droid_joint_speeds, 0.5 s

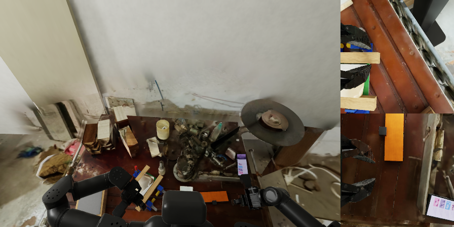R joints -73 -102 85 -133 -124 53 -41, 261 -366 74, 20 3 -98, 14 -99 -1, 39. L joints -91 80 -104 -139 -32 -57 -65, 198 229 80, -3 -7 -100, 49 87 -8, 40. Camera -92 34 1226, 68 4 -74, 7 -100 1

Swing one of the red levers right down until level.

[0.00, 0.00, 0.00, 0.00, 0.00, 0.00, 0.00, 0.58, -0.26, 0.06, 0.12, -0.03, 0.62, -0.11, -0.37, 0.57]
